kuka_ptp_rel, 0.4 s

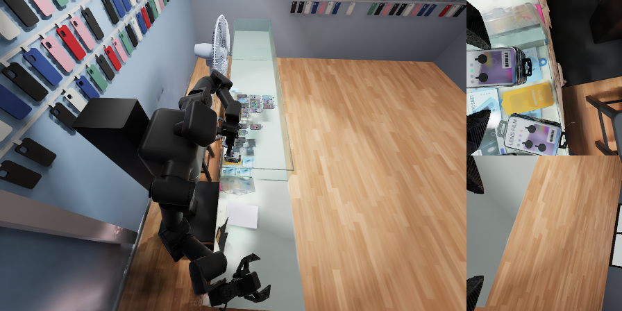R joints 8 -11 -45 -131 27 50 87, 374 -447 320, 75 29 -60, 38 -93 2, 95. L joints -22 77 -47 -144 -36 -38 -83, 183 217 232, 0 0 -100, 20 98 0, 76. Camera 224 -425 1208, -2 53 -85, 100 5 0

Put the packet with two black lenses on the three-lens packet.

L: PTP_REL {A1 0.06, A2 -3.05, A3 -0.93, A4 0.13, A5 -0.40, A6 3.26, A7 -2.59}
L: GRIP(76.1)
